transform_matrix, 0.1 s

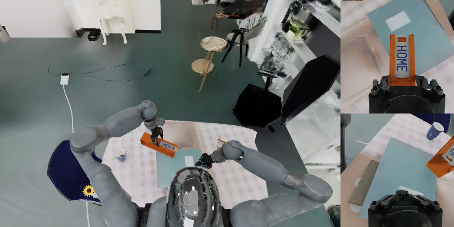R 342 -99 190, 5 58 -81, 90 33 30, 0. L 475 125 234, -9 -24 -97, -92 40 -1, 60. Camera -114 61 1258, 63 0 -78, 2 -100 1
right matrix: -0.439 0.897 0.054 0.342 0.744 0.329 0.582 -0.099 0.504 0.296 -0.811 0.190; gripper: 0.000
left matrix: -0.384 -0.918 -0.094 0.475 -0.887 0.396 -0.237 0.125 0.255 -0.008 -0.967 0.234; gripper: 0.060

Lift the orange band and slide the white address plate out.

right matrix: -0.596 0.798 0.089 0.345 0.730 0.492 0.474 -0.072 0.334 0.347 -0.876 0.209
left matrix: -0.525 -0.839 -0.140 0.443 -0.811 0.544 -0.217 0.081 0.258 0.000 -0.966 0.218; gripper: 0.019
